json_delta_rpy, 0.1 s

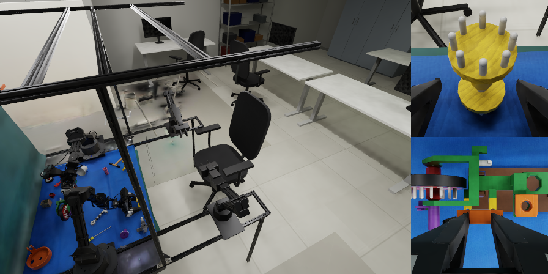R 84 59 218, 48 -7 -88, -11 -99 2, 17. L -268 188 18, -87 3 -50, 4 100 -1, 65. Camera -346 1033 1182, -32 -70 -63, -91 42 0

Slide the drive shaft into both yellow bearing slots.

{"right": {"grip": 0.00}, "left": {"grip": 0.94}}
